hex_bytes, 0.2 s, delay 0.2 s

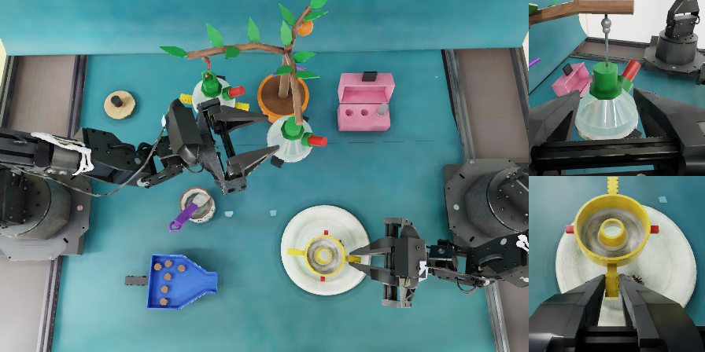R 173 729 34, -80 59 9, 11 -1 99, 12. L 6 583 231, 95 7 32, 32 -1 -95, 50. Camera 796, 0 97 26, 100 0 0

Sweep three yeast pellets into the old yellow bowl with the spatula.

90F6658F38267E07F4FFF8008008008008008003A6
